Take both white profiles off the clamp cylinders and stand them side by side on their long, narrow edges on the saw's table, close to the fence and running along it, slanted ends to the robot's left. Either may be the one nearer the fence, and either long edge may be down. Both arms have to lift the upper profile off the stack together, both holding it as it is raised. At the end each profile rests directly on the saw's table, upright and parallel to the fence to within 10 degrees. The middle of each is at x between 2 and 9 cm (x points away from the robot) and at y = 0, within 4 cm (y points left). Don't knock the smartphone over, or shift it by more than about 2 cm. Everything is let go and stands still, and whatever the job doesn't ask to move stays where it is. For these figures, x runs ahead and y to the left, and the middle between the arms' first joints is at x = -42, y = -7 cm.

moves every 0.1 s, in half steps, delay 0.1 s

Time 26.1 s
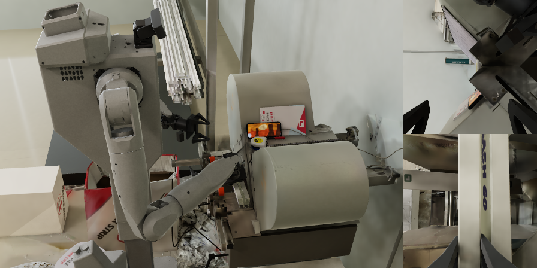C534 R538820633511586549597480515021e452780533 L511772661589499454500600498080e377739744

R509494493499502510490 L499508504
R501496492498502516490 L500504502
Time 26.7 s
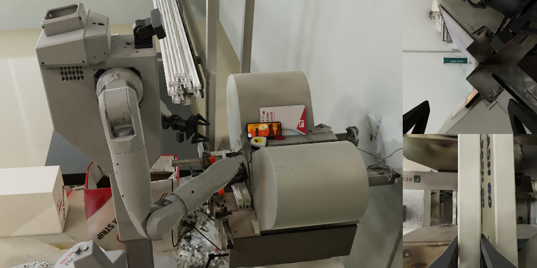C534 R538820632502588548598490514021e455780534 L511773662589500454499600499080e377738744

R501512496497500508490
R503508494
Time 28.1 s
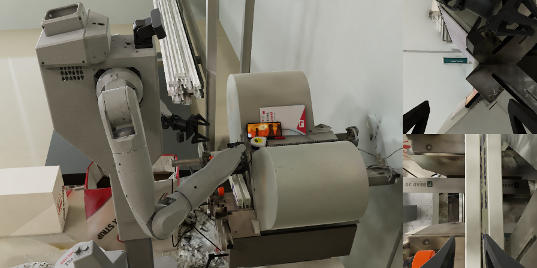C534 R536807632497588547599496514029e461778533 L511774662589500454499600499080e377738744

R497474494e498502502
R496478497
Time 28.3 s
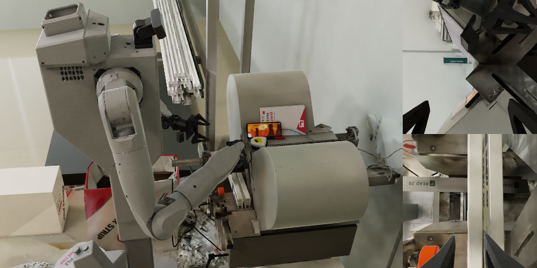C534 R536805632498589546599495514029e461778532 L511774662589500454499600499080e377738744

R492484499
R492484499
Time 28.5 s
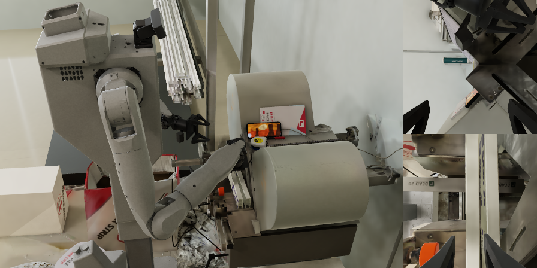C534 R536803631498588547599495514029e461778532 L511774662589500454499600499080e377738744

R494484497
R494484497
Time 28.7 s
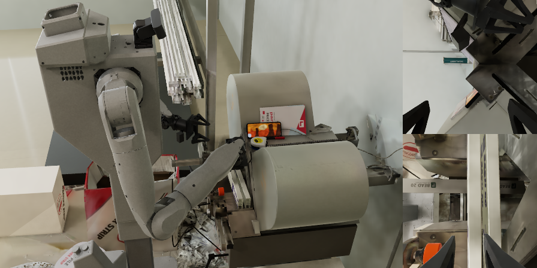C534 R535801632498588547599495514029e461778532 L511774662589500454499600499080e377738744

R499490496
R501494496
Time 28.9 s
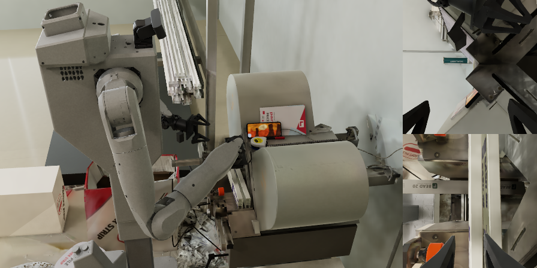C534 R534800632498588547599495514029e461778532 L511774662589500454499600499080e377738744

R503498496
R503498496
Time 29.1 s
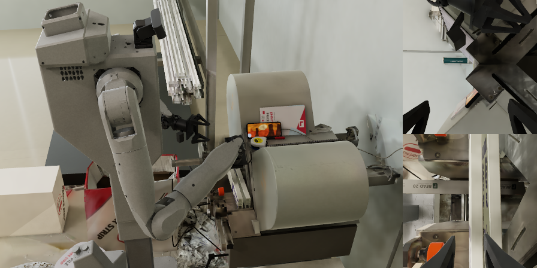C534 R534800632498588547599495514029e461778532 L511774662589500454499600499080e377738744

R503498496
hold
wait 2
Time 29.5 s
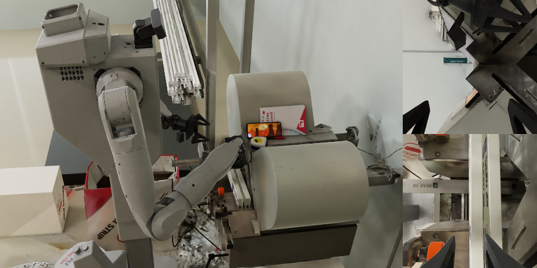C534 R534800632498588547599495514029e461778532 L511774662589500454499600499080e377738744

hold
hold
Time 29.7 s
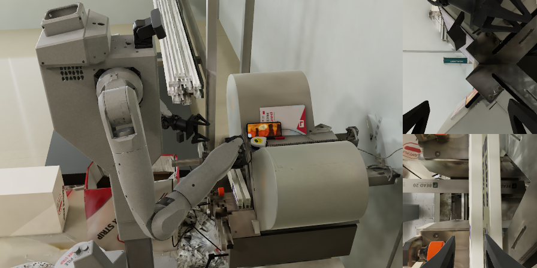C534 R534800631498588547599495514029e461778532 L511774662589500454499600499080e377738744

hold
hold
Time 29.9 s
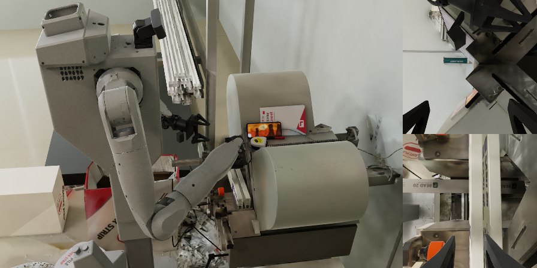C534 R534800631498588547599495514029e461778532 L511774662589500454499600499080e377738744

hold
hold
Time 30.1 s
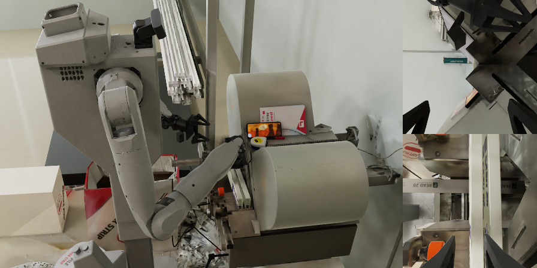C534 R534800631498588547599495514029e461778532 L511774662589500454499600499080e377738744

hold
hold
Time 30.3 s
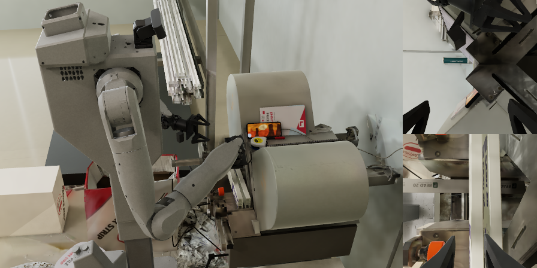C534 R534800631498588547599495514029e461778532 L511774662589500454499600499080e377738744

hold
hold
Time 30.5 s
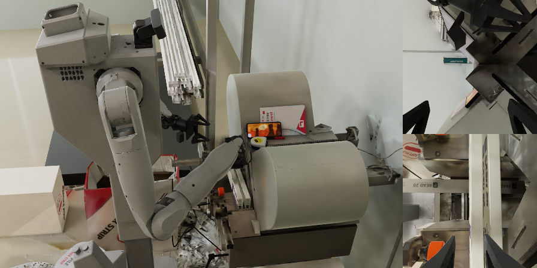C534 R534800631498588547599495514029e461778532 L511774662589500454499600499080e377738744

hold
hold
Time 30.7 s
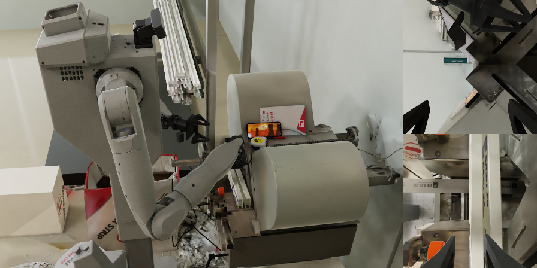C534 R534800631498588547599495514029e461778532 L511774662589500454499600499080e377738744

done
